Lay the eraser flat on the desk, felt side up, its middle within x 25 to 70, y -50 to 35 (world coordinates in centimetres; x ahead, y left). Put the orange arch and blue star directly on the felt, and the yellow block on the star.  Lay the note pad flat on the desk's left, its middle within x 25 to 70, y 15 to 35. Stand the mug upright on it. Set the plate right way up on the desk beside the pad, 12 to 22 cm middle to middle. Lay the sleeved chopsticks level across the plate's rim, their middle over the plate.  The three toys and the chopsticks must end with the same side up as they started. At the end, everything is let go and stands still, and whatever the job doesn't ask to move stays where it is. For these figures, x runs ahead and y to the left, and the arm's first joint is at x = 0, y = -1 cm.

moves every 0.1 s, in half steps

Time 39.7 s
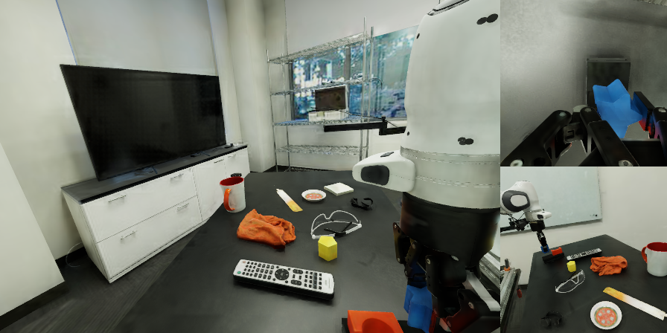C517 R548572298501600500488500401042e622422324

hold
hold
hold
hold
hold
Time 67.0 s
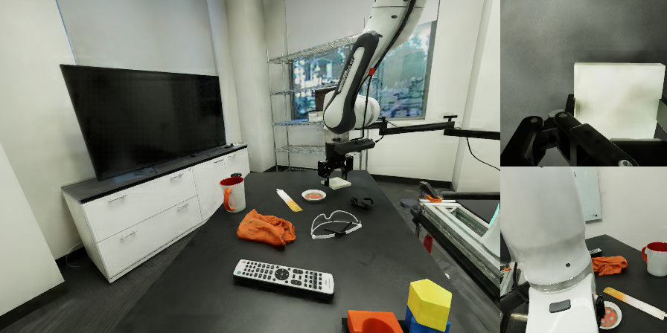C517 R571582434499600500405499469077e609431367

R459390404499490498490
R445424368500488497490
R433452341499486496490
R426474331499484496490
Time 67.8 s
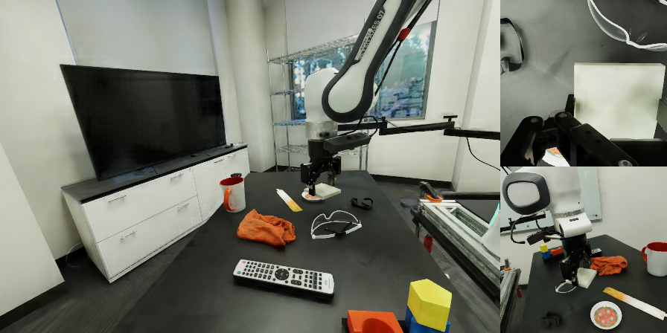C517 R544572391499600498412498452077e613424347

R423486354505484497490
R421486355506484498490
R418486357504484499490
R413488361504484499490
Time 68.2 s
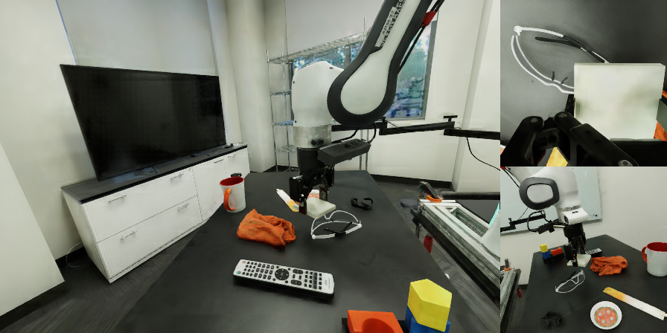C517 R530571367499600498418498443077e610424342

R407490363503484498490
R405496364504484495490
R402500363504484495490
R399504363504486495490
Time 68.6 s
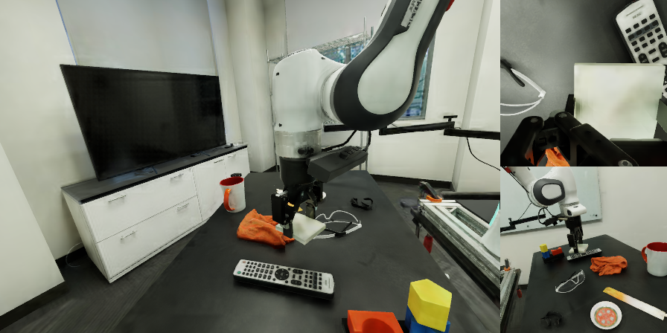C517 R516569344498600499425497434077e604425339

R398504364503486493490
R398506364503486493490
R393506365504484495490
R398520374504486495490
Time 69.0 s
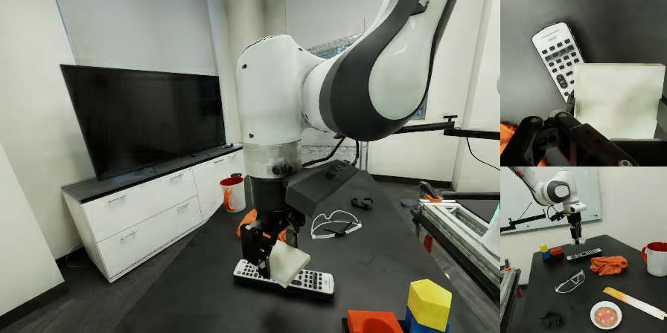C517 R501569320498600498432497427077e593430337

R402534381504486495490
R420562409505490494490
R433586434507494495490
R455602471507498495490
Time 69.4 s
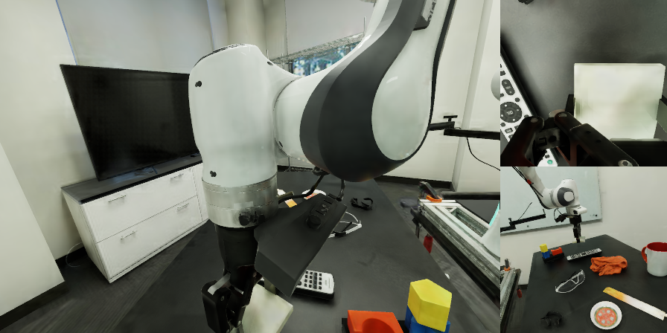C517 R492577303499600497437497422077e580438335

R468610496508502497490
R475588510507504500490
R482564516506504501490
R483532514507504503490
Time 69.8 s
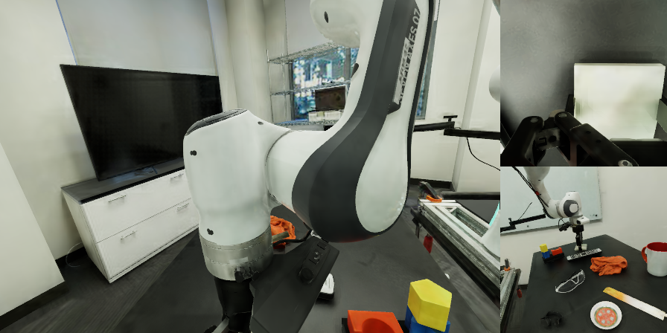C517 R490590302501600497437499422077e571446335

R485510513507502503490
R487502512507502503490
R489502513507502503490
R490502514507502503490
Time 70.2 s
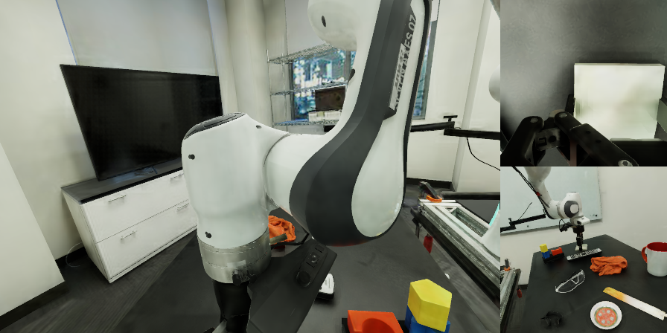C517 R489591302501600497437498422077e570447334

R490502514507502503490
R492502513507502503490
R492502513507502503490
R492502513507502503490
R492502513507502503490
R492502513507502503490
R494502512506502501490
R496502508
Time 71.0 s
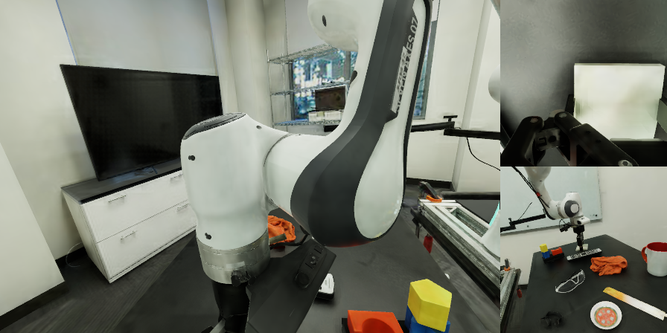C517 R488591303500600499437500422077e570447334

R497502507
R499502506
R501502504
R501504504
R501502504
R501502504
R501502504
R501502504
R501502504
R500502503
R501504502
R501504502
R501504502
R501502502502500499514
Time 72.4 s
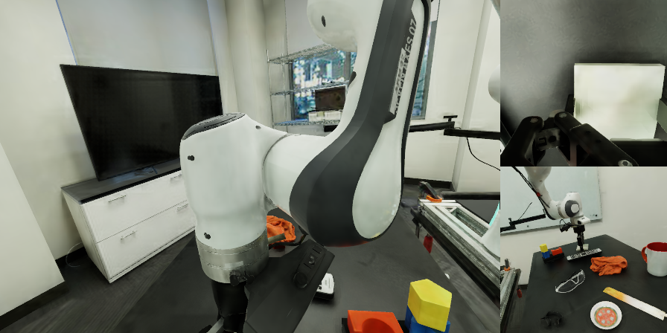C517 R488591304500600500437500423077e570447334

R501502502502500499511
R501502502502500499511
R503502500499502498507
hold
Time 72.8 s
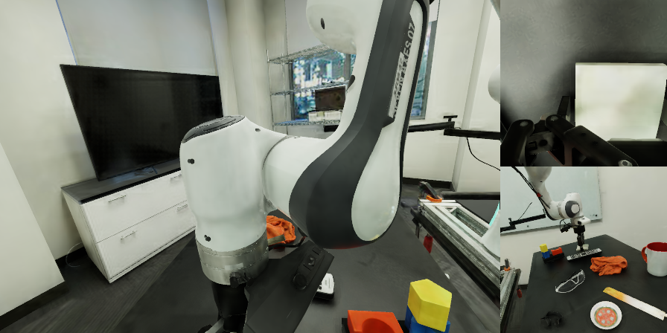C517 R488592304500600500437500423088e570447334

hold
R502496499
R502496499
R502496499
R503496498
R503496498
R503470498
R504444499
R512414513
R523390525499502498500
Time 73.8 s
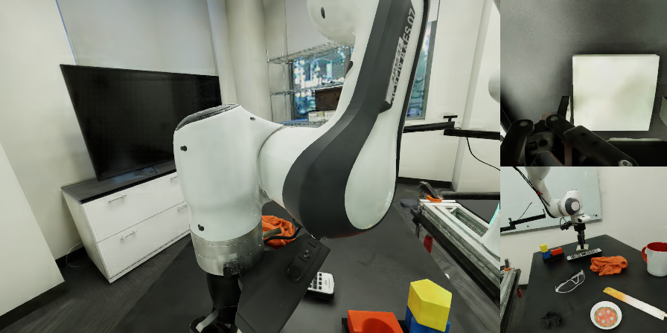C517 R486587305499600501435500424088e572445334

R544388565499504498500
R567396597499506498500
R591422631498508497500
R604444649498510497500
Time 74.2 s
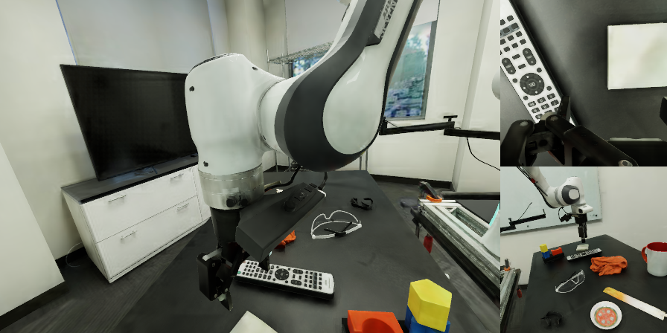C517 R490574319500600501431500427088e582437338

R612464656498512497500
R610476657499512498500
R606482655498512501500
R601486652498512504500
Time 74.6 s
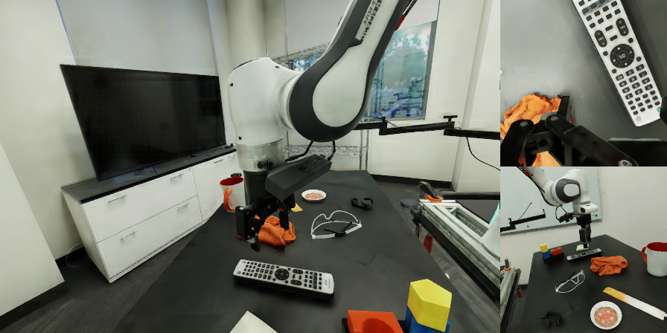C517 R503572345502600501425502434088e592431343

R597486649498512504500
R594486649498512504500
R593486647499512506500
R590486647499512506500
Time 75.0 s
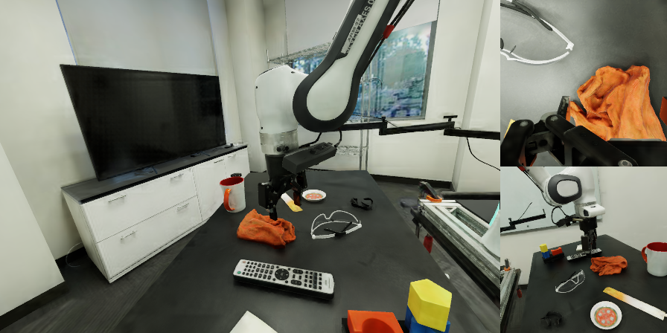C517 R515571370503600501420503440088e599428347

R589486645499512506500
R586488645497512507500
R584488644497512507500
R581490644499510506500
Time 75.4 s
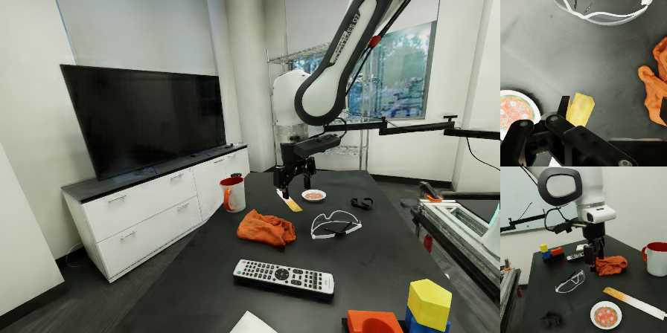C517 R528571395502600501415502448088e603427352

R577492642499510506500
R570496639499510506500
R561506633498510504500
R555518628498510504500
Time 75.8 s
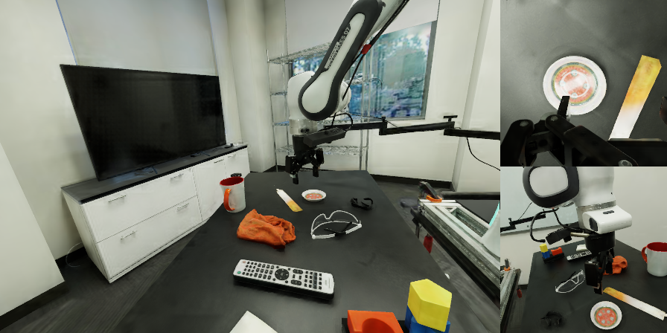C517 R540570418501600501411502454088e605428357

R539536600497506502500
R525550573497504502500
R506542540
R496530518
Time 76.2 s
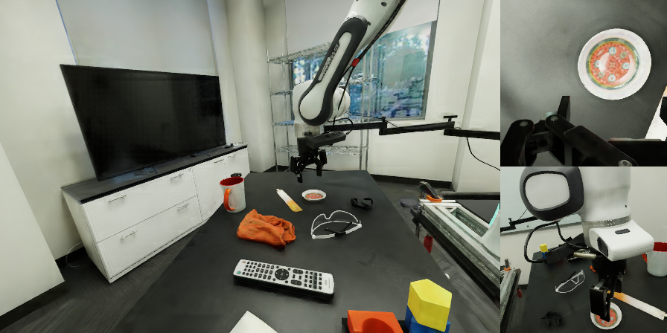C517 R546576429502600500409502458088e603431363

R489514505
R490502503499496506500
R491498501499496506500
R493498500499496506500
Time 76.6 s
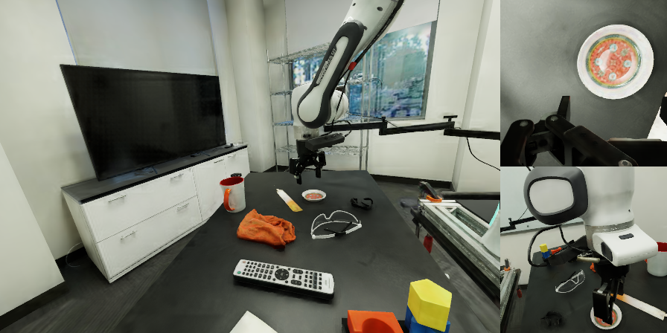C517 R545577430502600500409502458088e601432364

R494498499499496506500
R495500496
R496500498
R496500498
R496500498
R496500498
R496500498
R498500497
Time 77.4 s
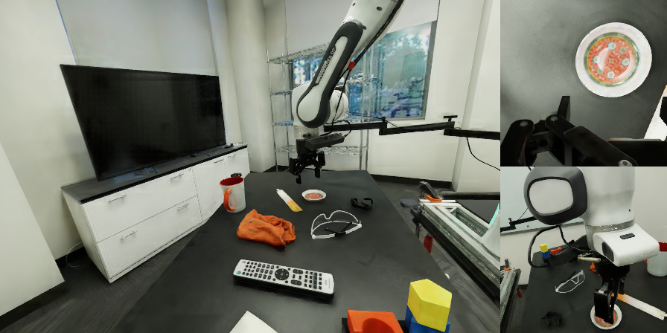C517 R544576430501600500410501457088e601432364

hold
R501500494
R501502494
R502500496
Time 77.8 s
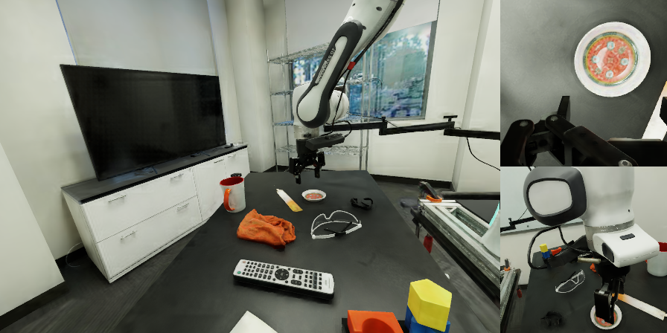C517 R544577430500600500410500456088e601433365

R502500496
hold
R500524497
R498546497
R498566497
R499572498
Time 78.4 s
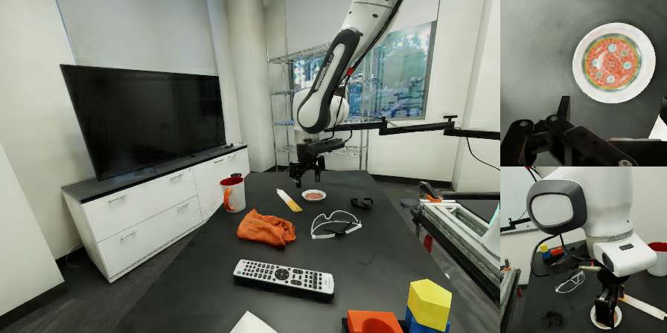C517 R544582429500600500410500456088e599435367

R499562498
R497544502
R495528503
R495514503
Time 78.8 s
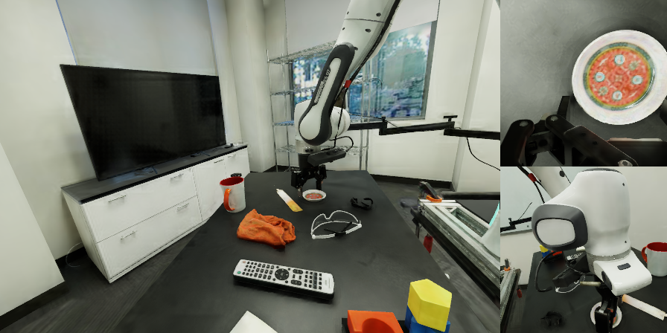C517 R545589428500600500410500456088e596438370

R496508501
R498504494
R501502487
R502500486
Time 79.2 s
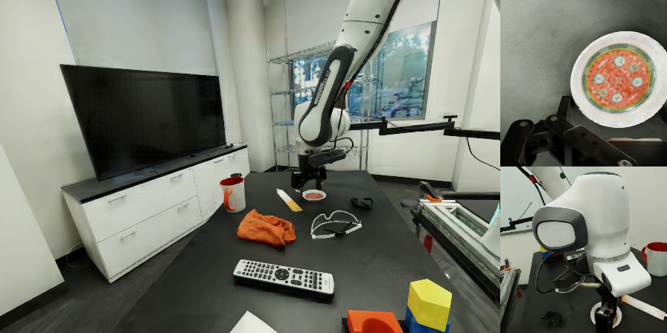C517 R545590428500600500410500456088e595438371

R507500483
R508498480
R509496479
R509494479
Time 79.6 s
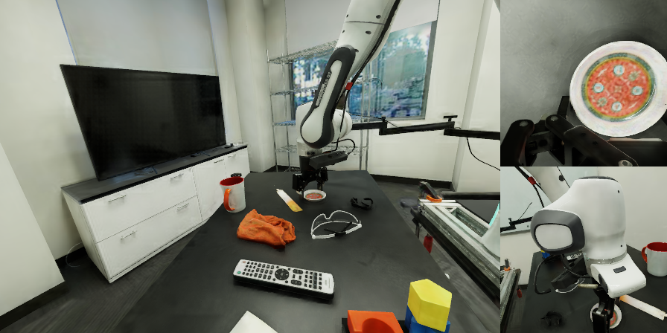C517 R546591426500600500410500456088e595438370

R509492479
R507490483
R504488485
R503486488
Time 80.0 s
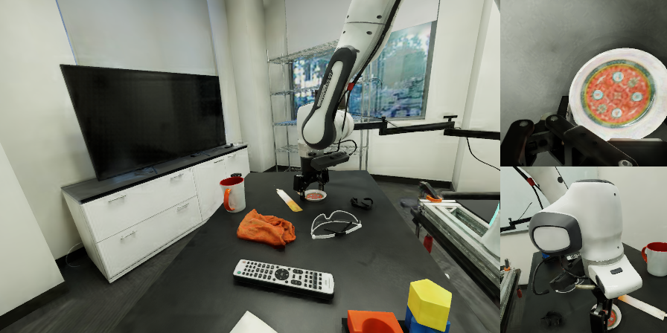C517 R546592425500600500410500456088e595438370

R502486489
R502486489
R502486489
R502486489
R502486489
R502486489
R501490492
R501494494
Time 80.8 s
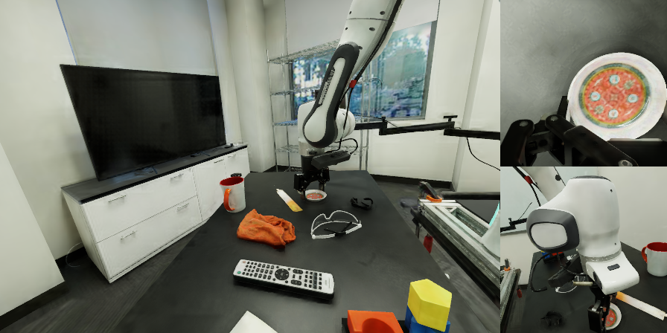C517 R546590424500600500411500455088e596437369

hold
hold
hold
hold
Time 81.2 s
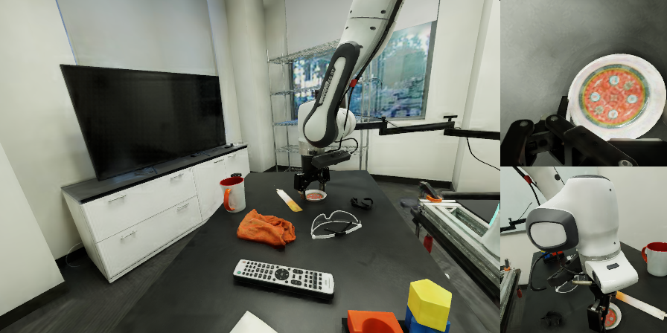C517 R546590424500600500410500456088e596437369

hold
hold
hold
hold
